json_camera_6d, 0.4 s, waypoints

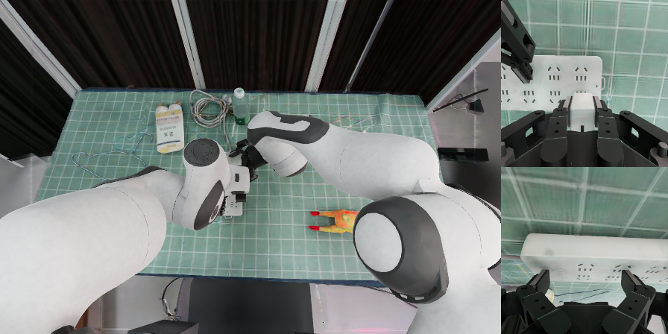R -61 2 924, -72 34 61, 9 91 -41, 85. L -86 101 830, 2 40 92, 1 92 -40, 24. Camera 884, -2 -41 -91
{"right": {"position": [-0.061, 0.002, 0.924], "rotation": [0.693, 0.238, 0.681, 0.088, 0.909, -0.408], "gripper": 0.085}, "left": {"position": [-0.086, 0.101, 0.830], "rotation": [1.000, -0.023, -0.017, 0.015, 0.917, -0.399], "gripper": 0.024}}

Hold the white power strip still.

{"right": {"position": [-0.060, 0.007, 0.931], "rotation": [0.706, 0.230, 0.670, 0.084, 0.912, -0.402], "gripper": 0.085}, "left": {"position": [-0.087, 0.100, 0.836], "rotation": [1.000, -0.009, -0.004, 0.006, 0.913, -0.408], "gripper": 0.000}}
